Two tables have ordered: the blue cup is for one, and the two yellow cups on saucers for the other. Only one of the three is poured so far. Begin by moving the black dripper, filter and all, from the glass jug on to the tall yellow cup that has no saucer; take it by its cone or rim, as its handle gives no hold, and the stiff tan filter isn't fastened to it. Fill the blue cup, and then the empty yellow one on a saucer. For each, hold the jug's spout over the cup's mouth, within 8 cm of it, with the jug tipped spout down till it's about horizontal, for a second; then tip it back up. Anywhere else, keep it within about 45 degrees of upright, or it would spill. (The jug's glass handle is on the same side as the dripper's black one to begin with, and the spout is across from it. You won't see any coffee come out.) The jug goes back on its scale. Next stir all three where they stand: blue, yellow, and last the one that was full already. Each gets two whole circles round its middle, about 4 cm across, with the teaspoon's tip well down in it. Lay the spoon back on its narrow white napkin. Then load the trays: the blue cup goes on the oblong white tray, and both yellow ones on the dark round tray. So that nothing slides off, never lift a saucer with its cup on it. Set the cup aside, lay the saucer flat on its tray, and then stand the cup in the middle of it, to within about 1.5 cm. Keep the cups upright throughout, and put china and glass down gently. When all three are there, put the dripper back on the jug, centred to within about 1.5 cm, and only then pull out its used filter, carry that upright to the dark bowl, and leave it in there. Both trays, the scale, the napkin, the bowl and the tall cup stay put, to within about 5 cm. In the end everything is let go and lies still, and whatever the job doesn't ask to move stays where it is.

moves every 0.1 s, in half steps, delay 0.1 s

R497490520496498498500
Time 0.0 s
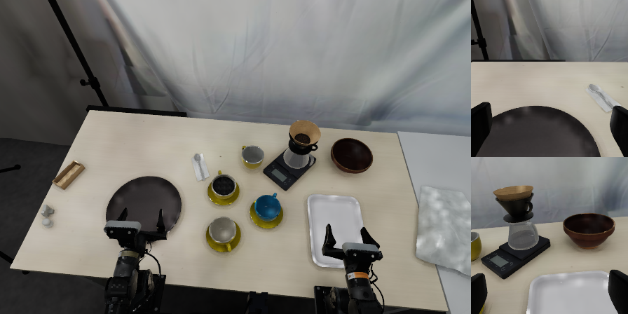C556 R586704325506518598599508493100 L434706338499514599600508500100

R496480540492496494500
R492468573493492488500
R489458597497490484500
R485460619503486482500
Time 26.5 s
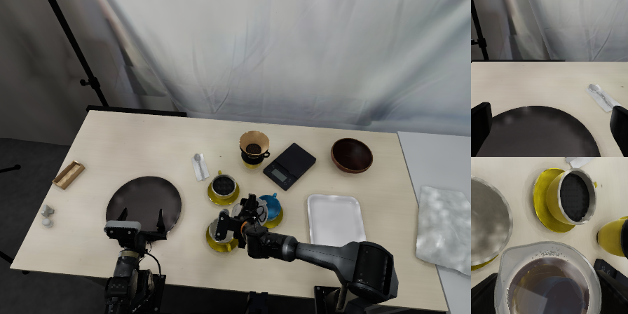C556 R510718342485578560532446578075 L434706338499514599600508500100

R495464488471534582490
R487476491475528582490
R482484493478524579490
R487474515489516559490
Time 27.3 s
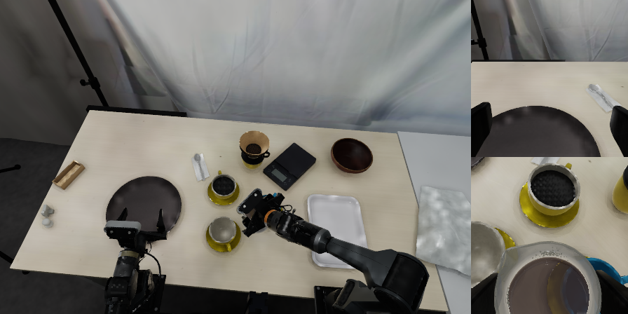C556 R520715347467578553573485567075 L434706338499514599600508500100

R562444633511532523490
R570454644511540523490
R575462650511544521490
R575464654513546521490
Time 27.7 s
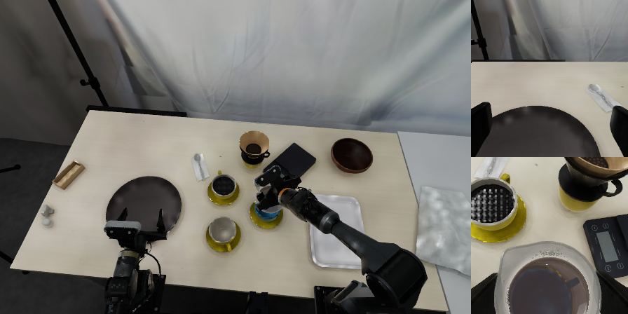C556 R535712366476577560586488549075 L434706338499514599600508500100

R577462656515548521490
R581464656517550521490
R585466655517550519490
R587474653515548517490
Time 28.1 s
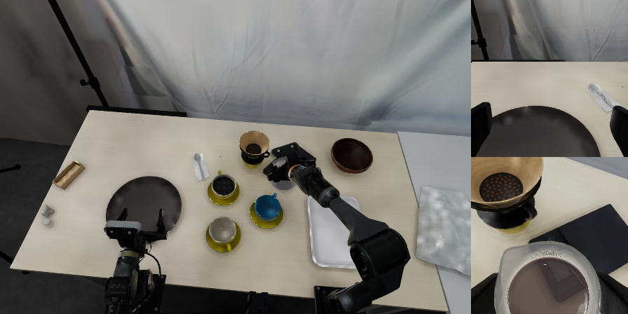C556 R550712389491575566597492522075 L434706338499514599600508500100

R587482651515544517490
R576498634515536515490
R567512620515528513490
R543524588515520511490
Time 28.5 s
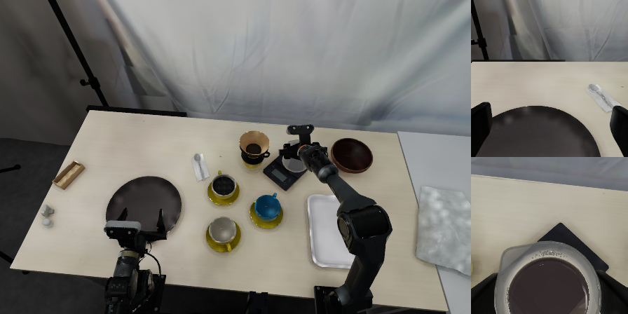C556 R565717409504574567600496498075 L434706338499514599600508500100

R524528565515514509490
R503520546517506509490
R490508539519500509490
R484494535521496511490
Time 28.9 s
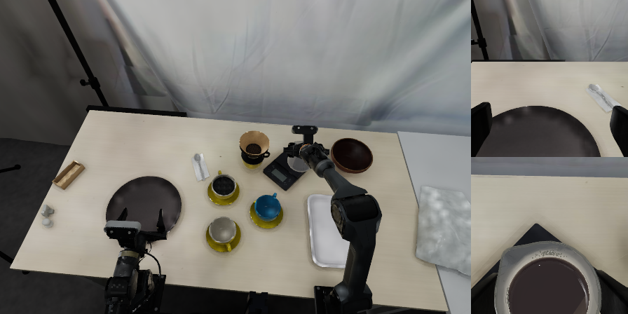C556 R570727413510575565599495490075 L434706338499514599600508500100

R484492529519496511490
R483496523515496509490
R485498521513496509490
R485502519511494509490
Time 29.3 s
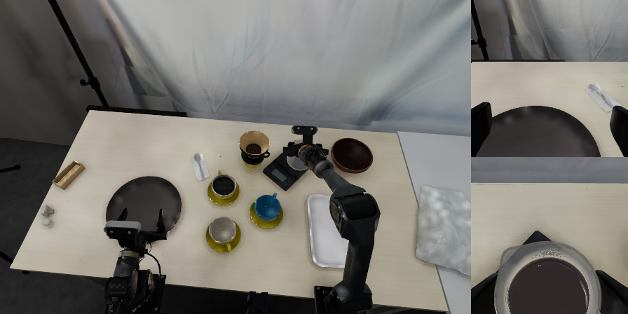C556 R570727415510573568599496489075 L434706338499514599600508500100

R483506517510494507490
R485504515510494507490
R485504515508496508490
R483504513506494508490
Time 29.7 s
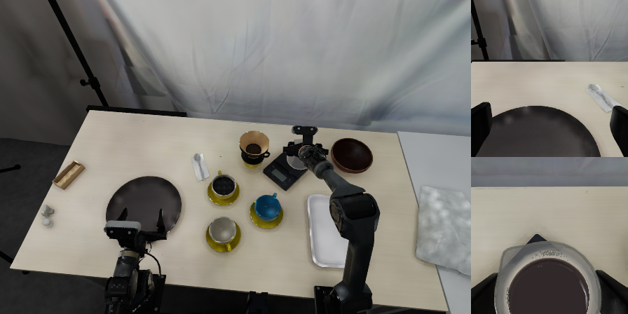C556 R570727415510571569599497489075 L434706338499514599600508500100

R483504511506494508490
R483504511506494508490
R483504511506494508490
R485502511504494508490
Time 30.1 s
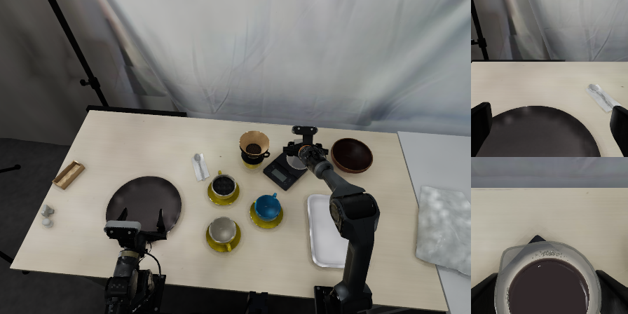C556 R570727416509571570599497490075 L434706338499514599600508500100

R486502507504496506490
R488502505
R492500502
hold
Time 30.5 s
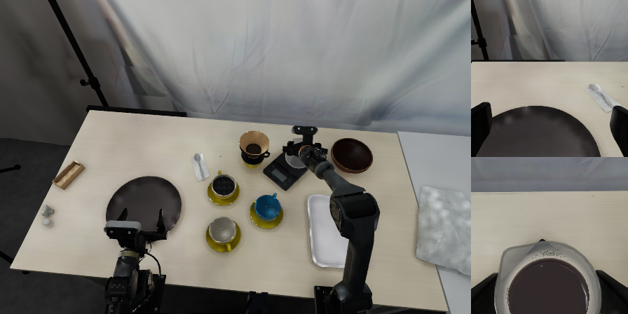C556 R569728417506570572600500491075 L434706338499514599600508500100

hold
hold
R498500500500500500526 L504500506496502498460
R498500500498500500526 L509502514494504498460
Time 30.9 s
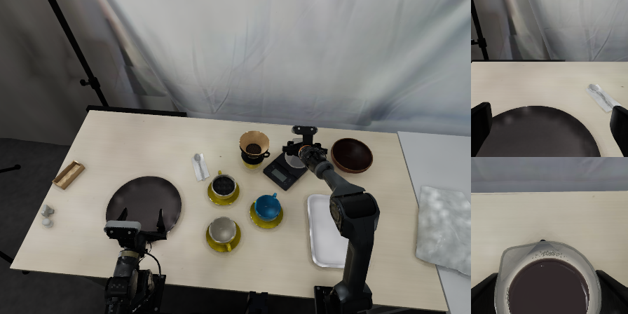C556 R569728417506569572600500491082 L434707338499514599600508500086

R500500498498500500517 L520512533480508495460
R506496498 L533518548469514490463
R505480482 L546522567457514484476
R504466466 L553526581451512483490
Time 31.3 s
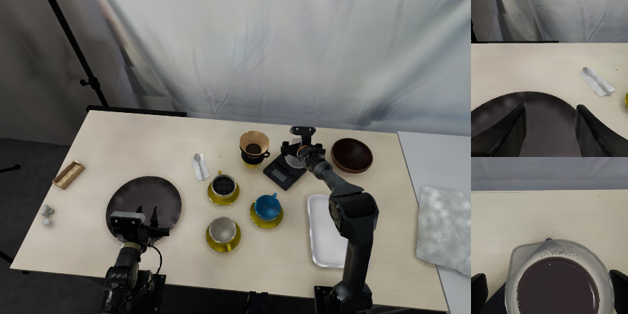C556 R567728417505570571600501493099 L437712344506533594600505492032

R505444442 L559532595443506479500
R504430426 L566538604437500476500
R505438404498498498500 L573546612433490478500
R510452387496496498500 L576556612427482482500
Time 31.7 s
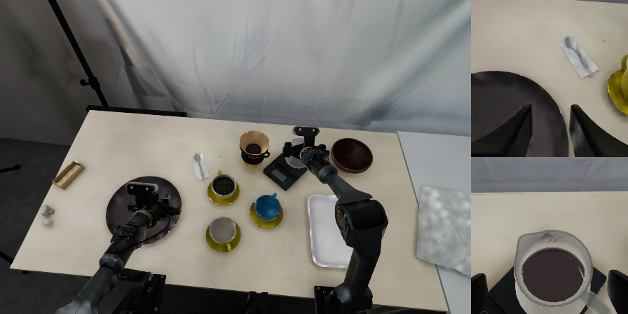C556 R567718407504569572600501493099 L448717360513563577599490491031

R514470363492490498500 L575562614427474492500
R517476349492488498500 L573566612430470500500
R519480341494486498500 L573566612440464505500
R519482341498484498500 L571566612449462511500
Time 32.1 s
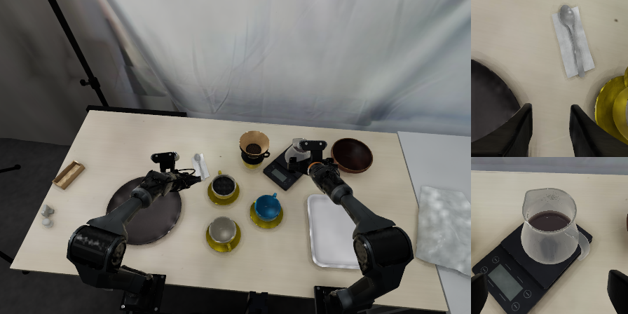C556 R568713383500572570600500500099 L460728381505588548599488511031

R521482341502484500500 L562562599461466514500
R521484343504486500500 L553556585471470514500
R521484347508488502500 L533550556483480511500
R521488347508490500500 L518546535490488507500
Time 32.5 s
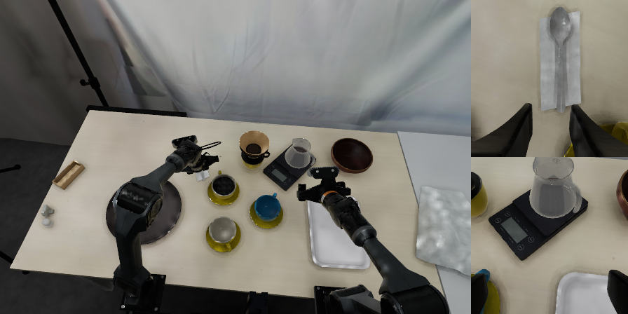C556 R571709358493569572600500509099 L470738397493595531596498528031

R519494375506492500500 L507530514494494504500
R514500401504494500500 L504514506
R509506443 L502504500
R506508470
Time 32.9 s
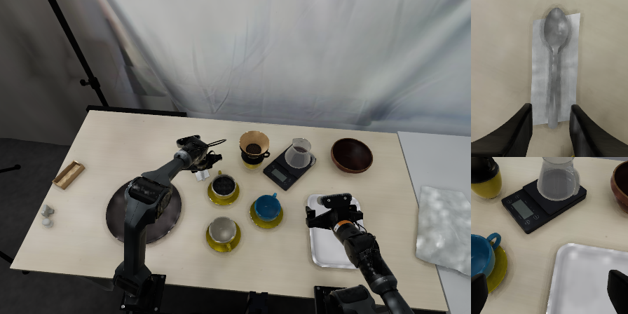C556 R573706341490565576599500514099 L470742399491595529595500530031

R505508488
R506508492
R506508492
R506508492
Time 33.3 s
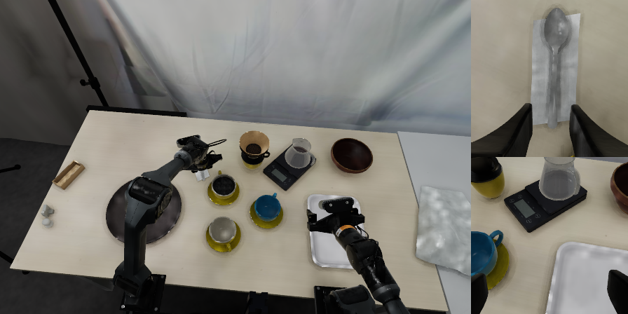C556 R573706340489564576599500514099 L470742399490595529595501530031

R504508494
R502506496
hold
hold
